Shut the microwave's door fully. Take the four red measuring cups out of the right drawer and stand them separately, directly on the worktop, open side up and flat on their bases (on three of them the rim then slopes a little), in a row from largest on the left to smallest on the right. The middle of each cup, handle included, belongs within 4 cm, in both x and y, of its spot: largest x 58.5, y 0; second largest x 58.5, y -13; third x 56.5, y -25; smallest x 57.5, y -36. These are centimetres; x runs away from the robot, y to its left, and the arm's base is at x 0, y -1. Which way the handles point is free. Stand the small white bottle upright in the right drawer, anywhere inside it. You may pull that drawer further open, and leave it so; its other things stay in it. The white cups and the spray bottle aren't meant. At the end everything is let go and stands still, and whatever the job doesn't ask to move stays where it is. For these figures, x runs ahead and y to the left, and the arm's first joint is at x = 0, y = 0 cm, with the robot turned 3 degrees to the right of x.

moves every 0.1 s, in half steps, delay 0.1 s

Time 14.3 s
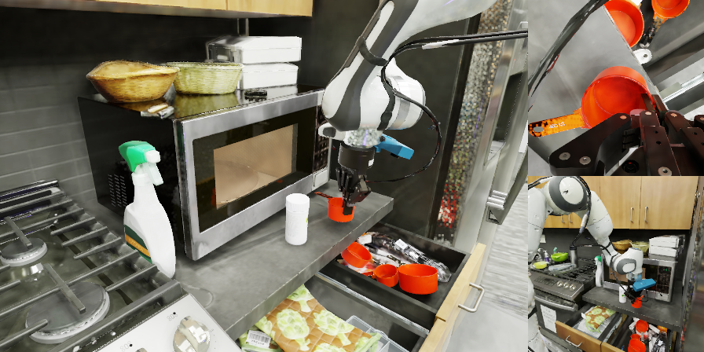C522 R551598433496600502523503403005e584456348

R477538526508506500496
R486532520508504500496
R491528514506504501496
R491518513506504501496
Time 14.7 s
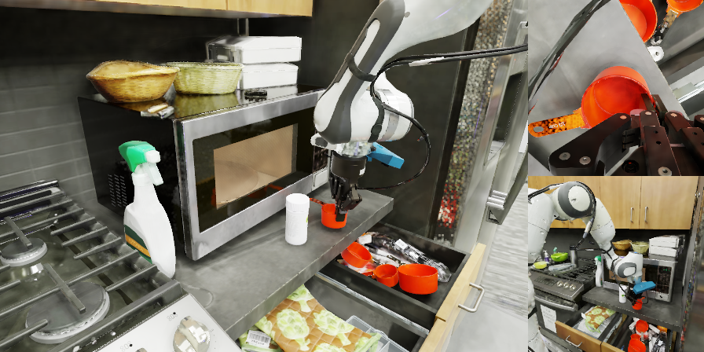C522 R548604435496600503523504403005e582460352

R491508513506504501496
R493502512506504501495
R494502510506504501495
R494502508506504501495
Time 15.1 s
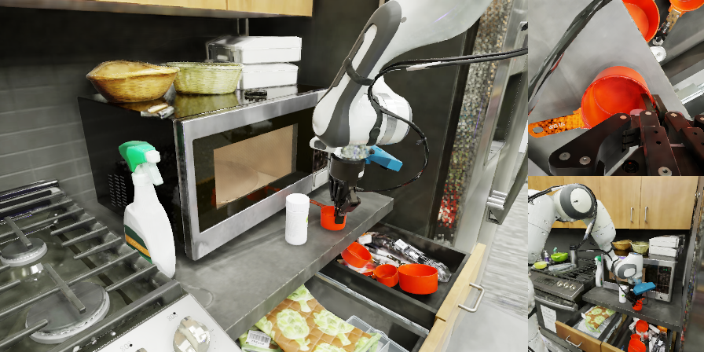C522 R548605436496600503523504403005e581461353

R494502508506504501495
R495502505504504501495
R497502503
hold
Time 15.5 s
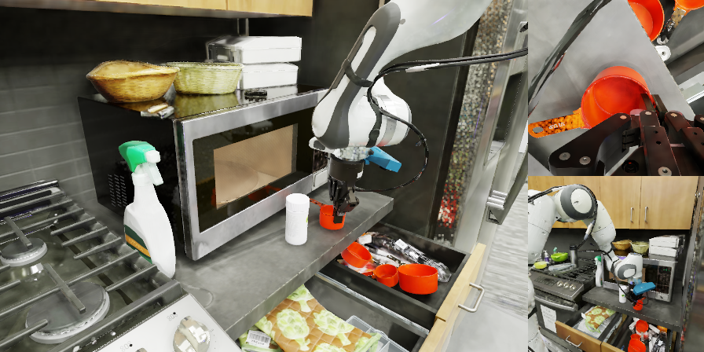C522 R547606437496600505522506403005e581462353

hold
hold
hold
hold
R501500498500500498519
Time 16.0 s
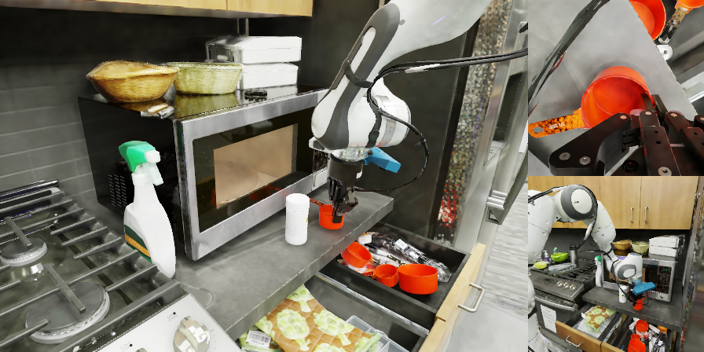C522 R547606437496600505521506402005e581462353

R501500498500500498519
R501500498500500498519
R504498499500500498509
R506480499
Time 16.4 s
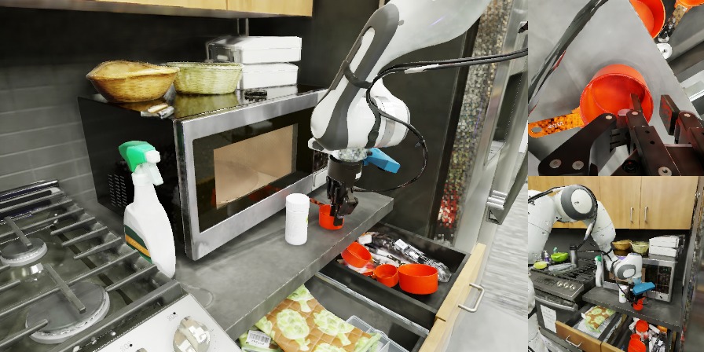C522 R546606437496600505521506402025e580462353

R508462498
R522442490
R537424481
R576444457500506498500
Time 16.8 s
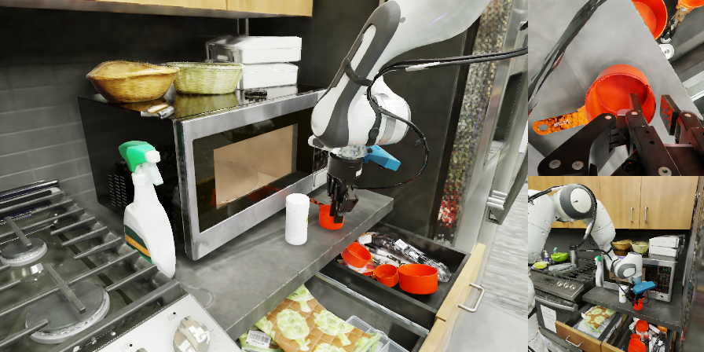C522 R547603438496600507520507402025e581461352

R612468436500512498500
R630514423499516496500
R632548425501518498500
R610574434504518499500
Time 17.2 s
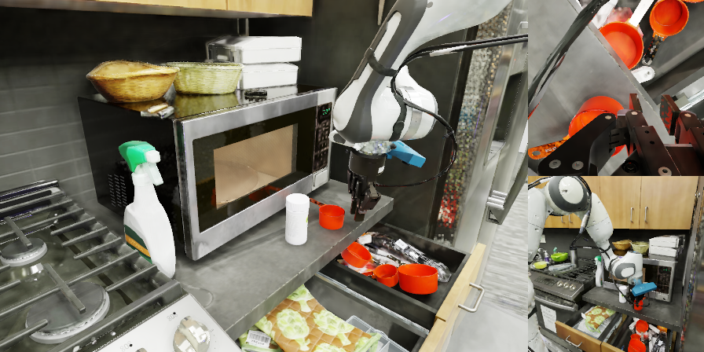C522 R561602432498600507514507401025e585456348

R589586444504516499500
R562590458502514501500
R542592471502512501500
R527586485502508501500
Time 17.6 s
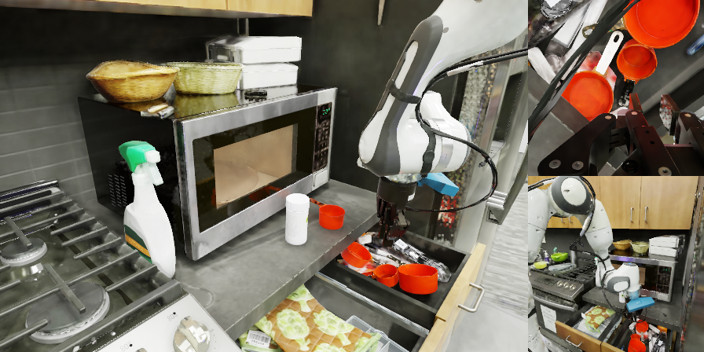C522 R575614424500600509504509400025e587458352

R519578495502508501500
R511564502
R504552509
R497532515
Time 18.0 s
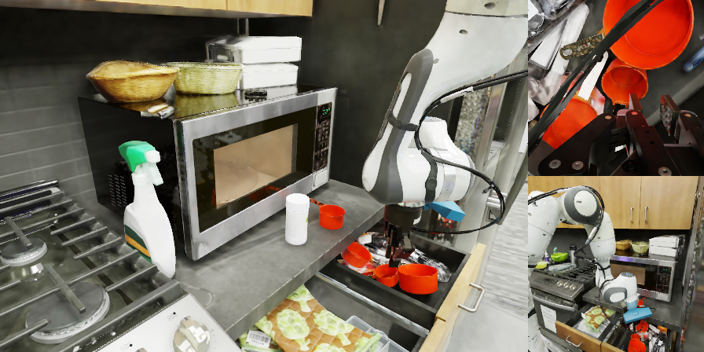C522 R578625421502600509500509400025e586464359

R496518515
R495508514
R495502512
R497500511
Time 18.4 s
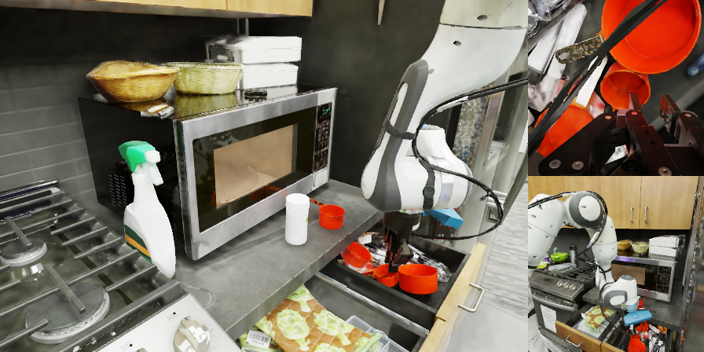C522 R578628421502600509500509400025e586467362

R497500511
R498502509
R499502506
R500504502
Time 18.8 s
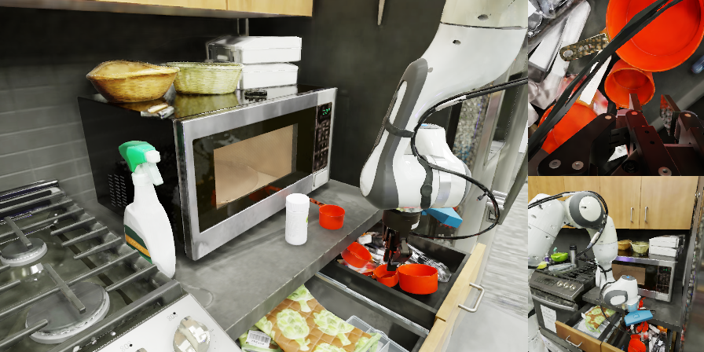C522 R578627423500600510499510400025e587467362

hold
hold
hold
hold
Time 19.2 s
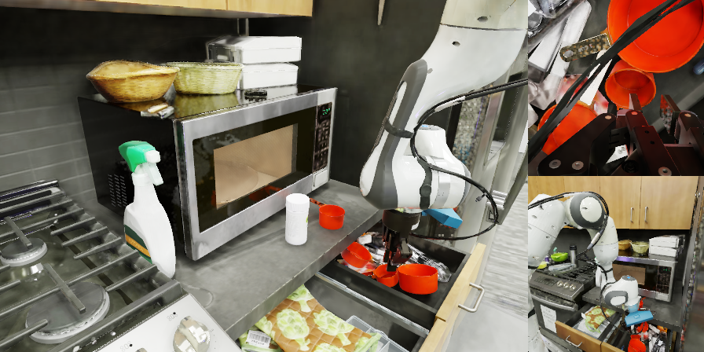C522 R578628423500600510500510400025e587468363

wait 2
R500514502500502500500
R501530504
R501544504
R501550506
R499548506
R500536508
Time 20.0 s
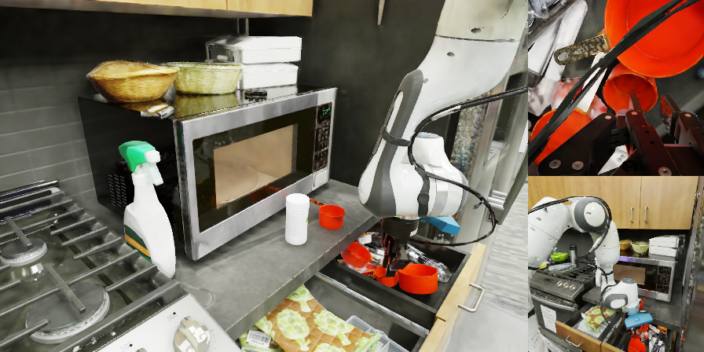C522 R578633423500600510499510400025e587471365

R498528509
R498522509
R499520506
R499516504
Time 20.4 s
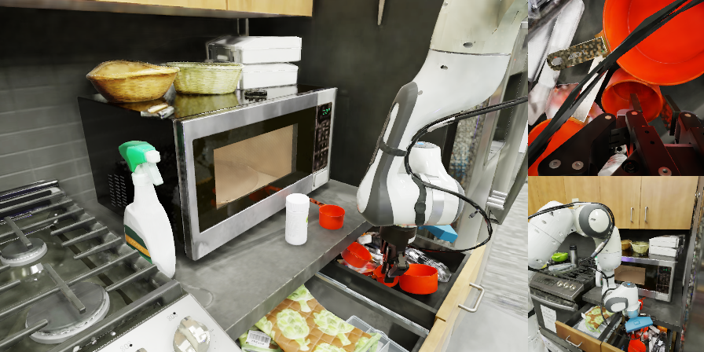C522 R578637423500600510499510400025e586475368

R501510498
R502506491
R503502489
R504500491
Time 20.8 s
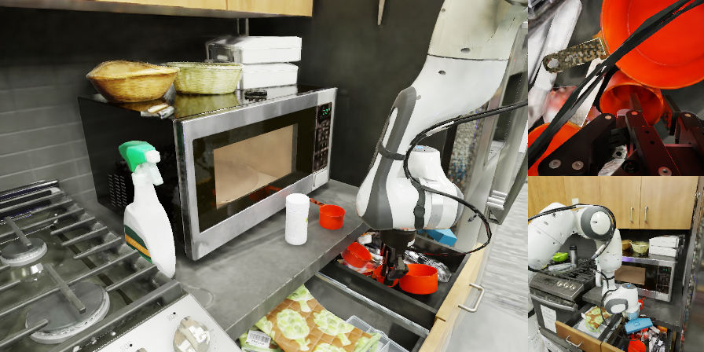C522 R578639423500600510499510400025e587477369

R504498491
R504498491
R502496491
R502496491
R502496491
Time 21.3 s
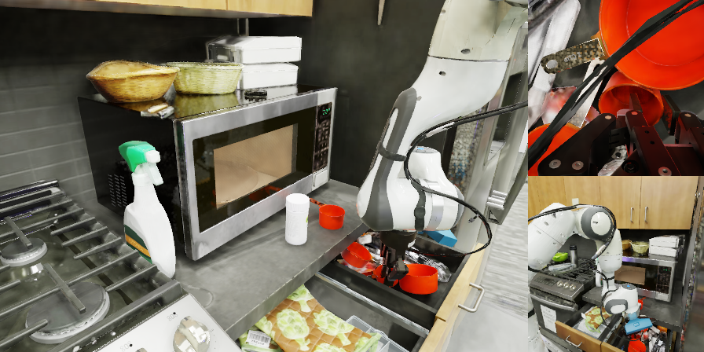C522 R578639423500600510499510400025e587477370

R502496493
R501496496
R501494498
R500494500
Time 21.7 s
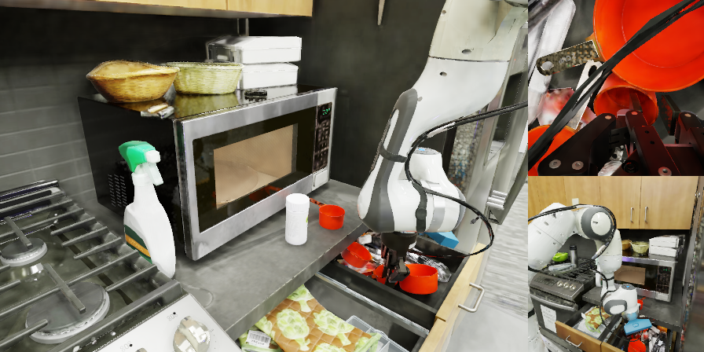C522 R579640422500600510499510400025e587477370

R500494500
R500494500
R500494500
R500496500
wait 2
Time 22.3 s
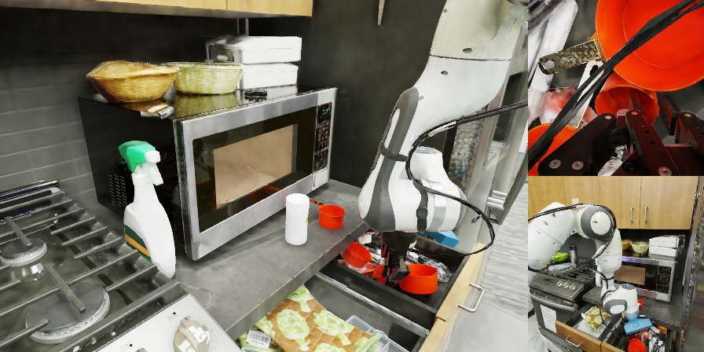C522 R579639422500599510499510401025e587476369

hold
hold
hold
R498500499500502500476
R498500499500502500476
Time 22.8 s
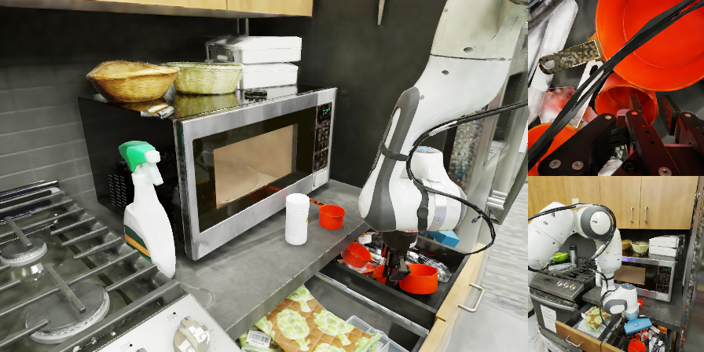C522 R579639422500599510500510401024e587476369

R498500499500502500479
R500500500500502500489
R500500500500502498494
R500498500500502498494
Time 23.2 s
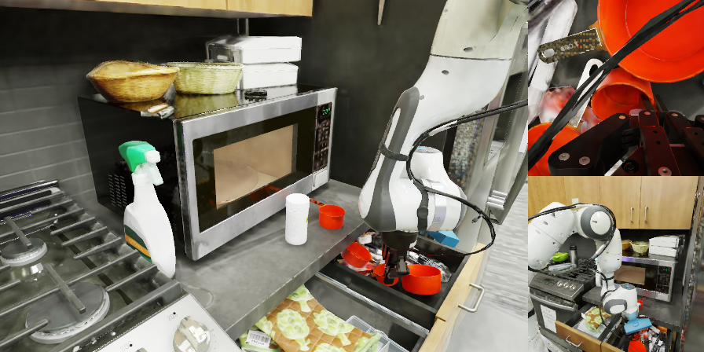C522 R579639422500600510499510400007e587476369

R501482498500502498494
R505464495
R510426489
R515392484
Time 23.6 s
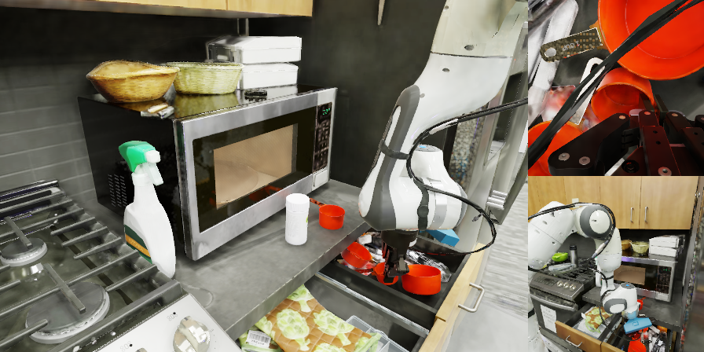C522 R578637422500599511498511401007e587474368

R517356486
R515332486
R512320499
R506318509
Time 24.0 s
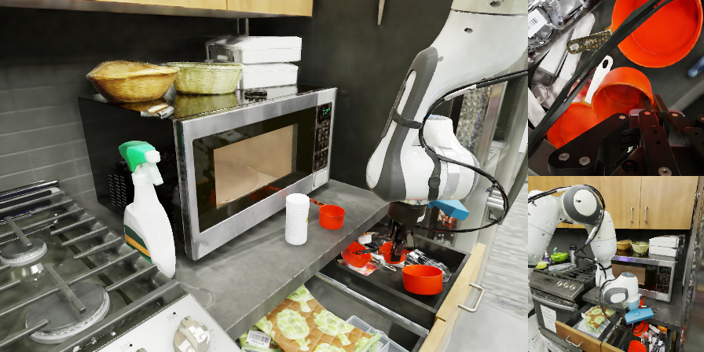C522 R581620423501599511498511401007e589462357

R498328533
R491342556
R479370585
R470394614
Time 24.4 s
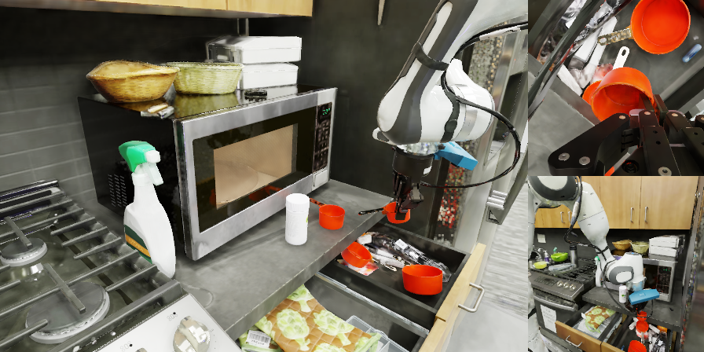C522 R581594428500599511498511401007e594450341

R455446636
R445492649
R443546641
R442586633495498495494
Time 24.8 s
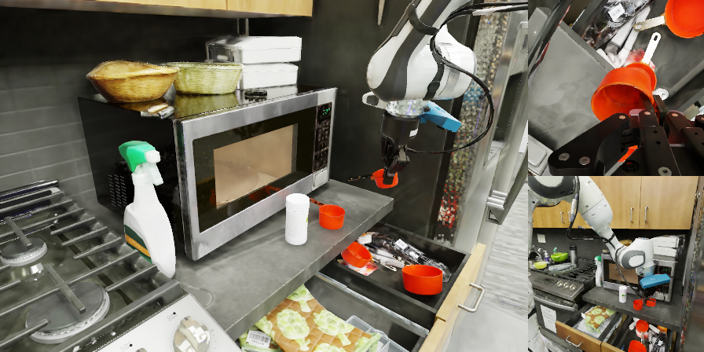C522 R576581444500599512498512401007e594450341

R448610609
R454616591
R467604568
R476590555
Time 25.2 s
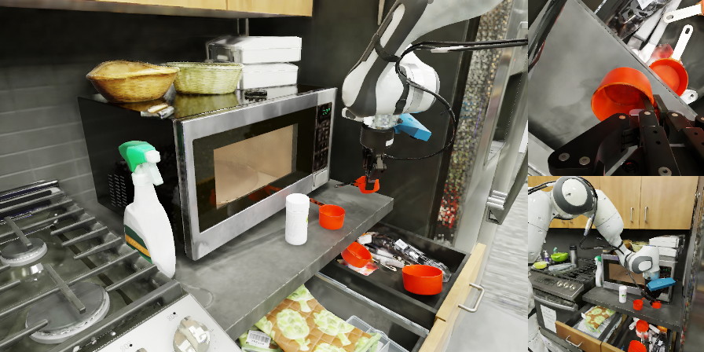C522 R570593456503599510500510401007e587460354

R482568544
R482554537501502506494
R483542533503502505494
R484538528503500505494
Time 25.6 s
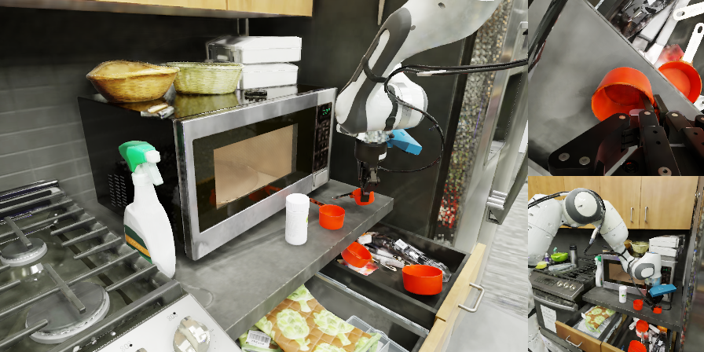C522 R569602459504600508499508400007e584466360

R484530527503500505494
R486524526503500505494
R486520526503500505494
R486518526503500505494
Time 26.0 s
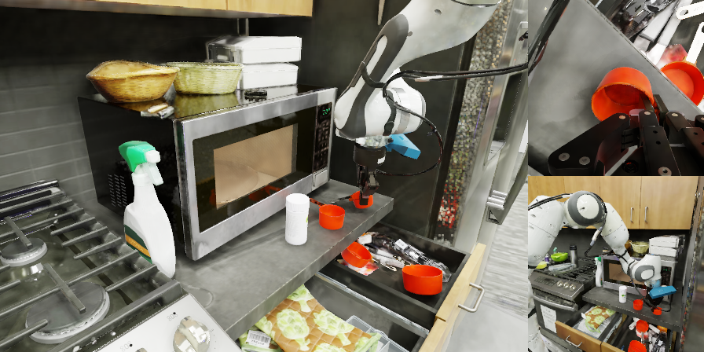C522 R569604459504600508499508400007e584468361

R485516524503500505494
R485518524503500505494
R489516521
R494514516
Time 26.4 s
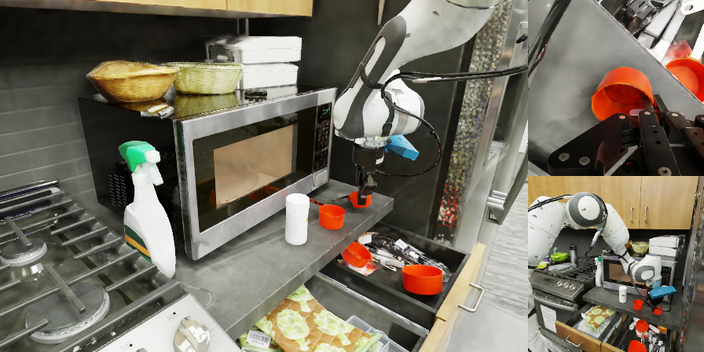C522 R568605460502600509498509400007e584469362

R498508509
R499502504
hold
hold
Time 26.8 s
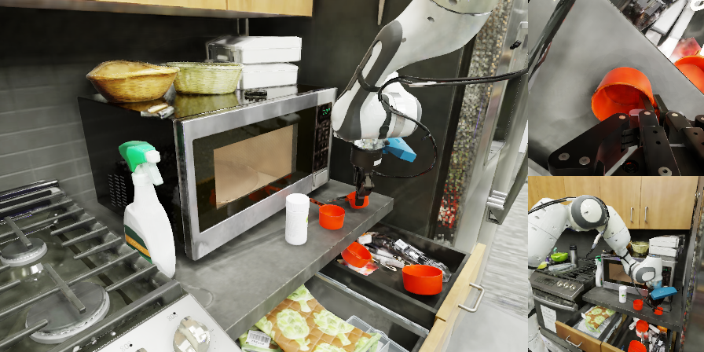C522 R567606462501599510499510401007e584470363

hold
hold
hold
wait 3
R501500498498500500518
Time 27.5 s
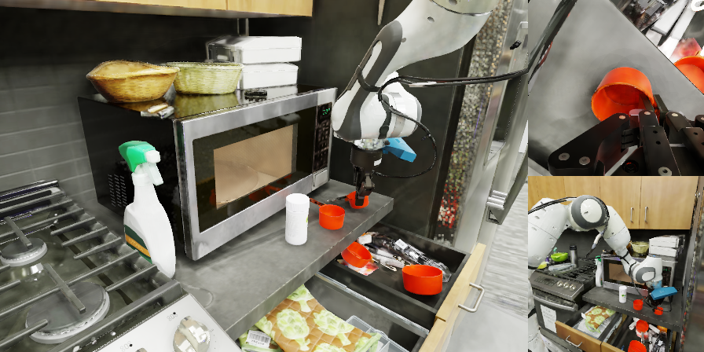C522 R567606462501599510499510401007e584470364

R501500498498500500518
R501500498498500500517
R500496498500500500508
R500472498
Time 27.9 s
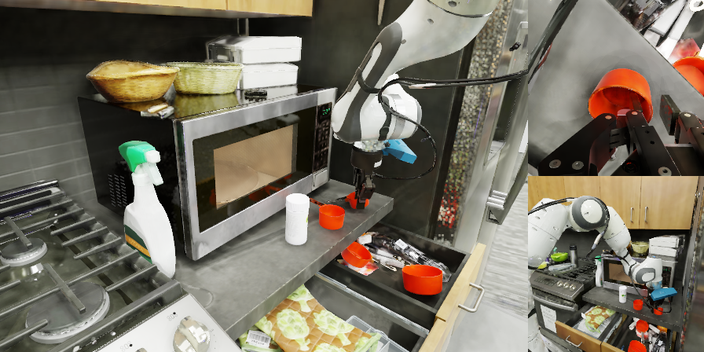C522 R567607462501600509499509400025e584471364

R498452499
R508436475500504500500
R521426450498508500500
R546448400490526502500
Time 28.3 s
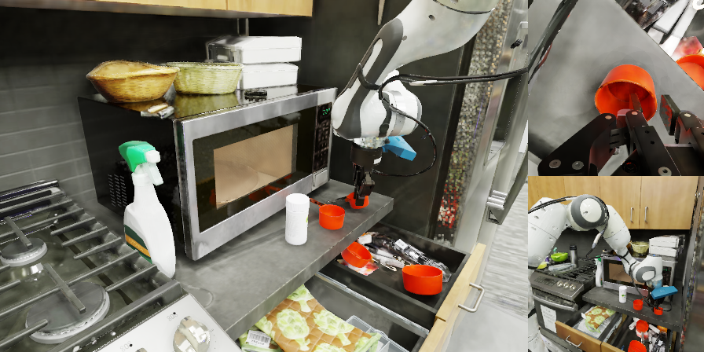C522 R567604463500599511499511401025e584469363

R569472360484542502500
R580506335478554503500
R583528326479558505500
R576542336481558505500
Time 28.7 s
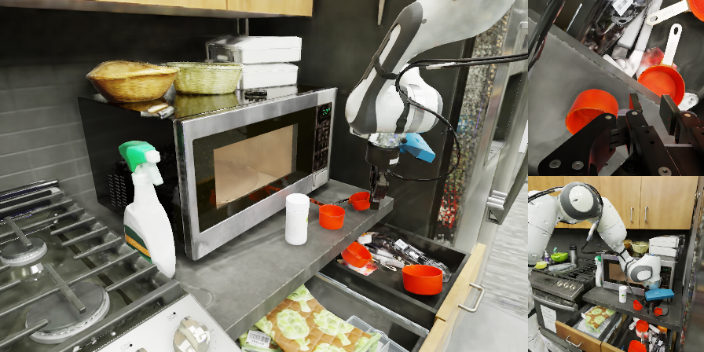C522 R575603449500600504482504402025e587462357

R569548352484556504500
R560548374486552503500
R550548393488548503500
R535544415491540504500
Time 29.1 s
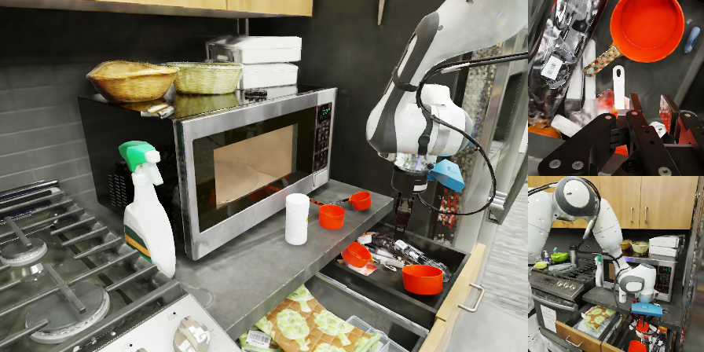C522 R585613429497600495457494410025e590460356

R525544434492536502500
R516540455494528501500
R509538469496524499500
R504526481498516499500
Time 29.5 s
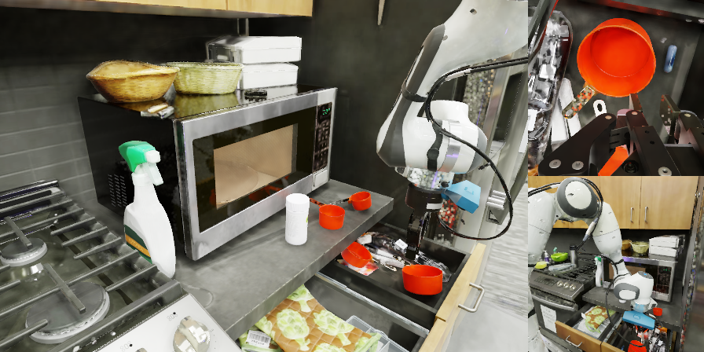C522 R589620420494599491444489418025e591461357

R502514489500512498500
R501504494501508498500
R499498496501506498500
R499496496501506498500
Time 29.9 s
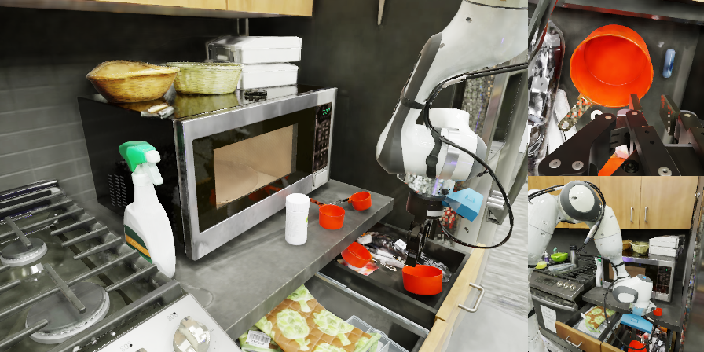C522 R590622419493599490441488420025e591463359

R501496496
R501496496
R501498494
R501498494
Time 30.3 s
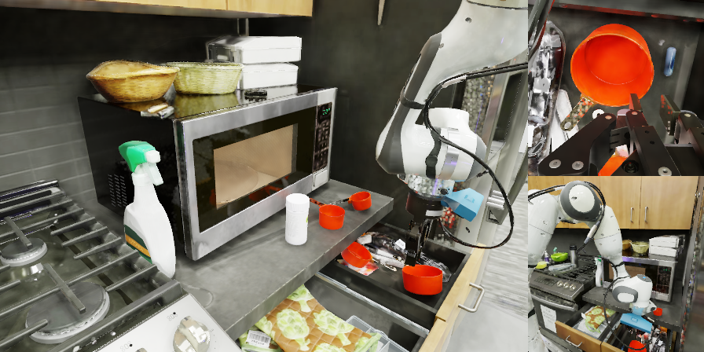C522 R590622419494599491439489422025e591463359

R501496494
R501496496
R500494498
R500494498
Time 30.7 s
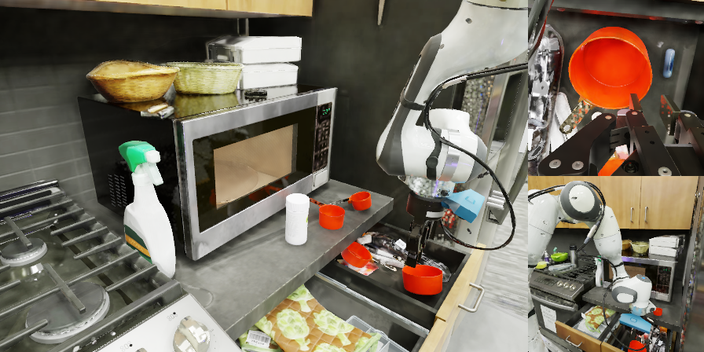C522 R590623418494599491439489422025e591463359

R500494500
R500494500
R502496500
hold
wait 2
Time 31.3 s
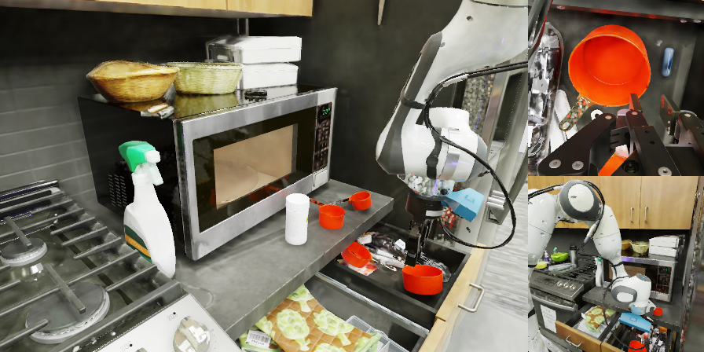C522 R589622418494599491439489422025e591462358

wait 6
R507516496499500502500
R515530492497500505500
R514546490
R513554493
R508558498
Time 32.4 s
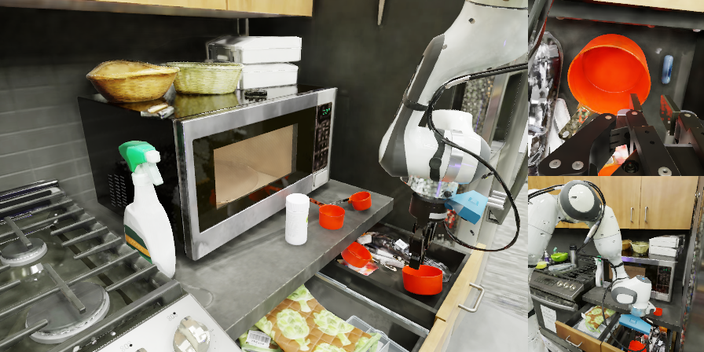C522 R592624416494599490439488422025e592463359

R501550504
R494546510
R491540513
R490538517
